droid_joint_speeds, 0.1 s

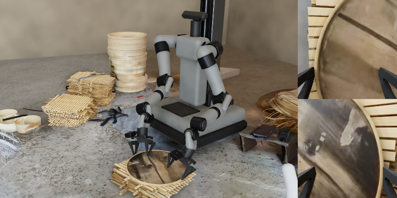R joints 1 -31 -16 -63 -2 51 5, 538 170 103, 36 42 -83, 28 -90 -34, 90. L joints 7 28 19 -96 22 63 -22, 493 390 96, 49 -15 -86, 12 -96 24, 90. Torso joints 11. Base. Camera 1317 1309 908, -55 -76 -34, -81 59 0

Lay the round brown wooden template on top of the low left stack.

[-0.03, 0.19, 0.05, -0.13, 0.01, 0.09, -0.10, 0.01, -0.01, 0.18, 0.05, 0.12, -0.06, -0.08, -0.27, 0.01, 0.000, 0.000, 0.000, 0.00]
